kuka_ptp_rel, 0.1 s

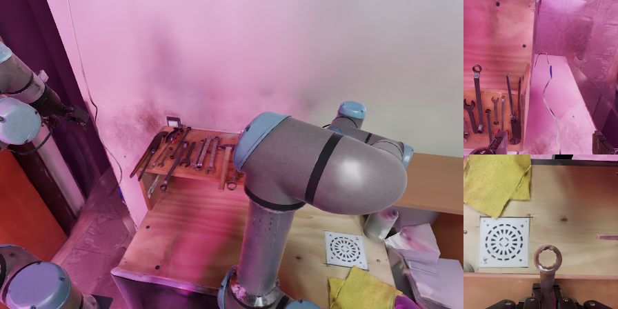R joints 63 -81 107 -114 -91 -25, 512 -432 304, -3 0 -100, 3 100 0, 14. L joints 73 -126 112 -102 -80 -16, 373 382 576, 48 2 -88, -4 100 1, 88. Camera -237 -186 1029, 76 12 -63, 15 -99 0

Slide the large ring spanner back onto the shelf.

R: PTP_REL {A1 0.14, A2 0.77, A3 -0.94, A4 0.17, A5 0.00, A6 0.12}
R: GRIP(0.4)
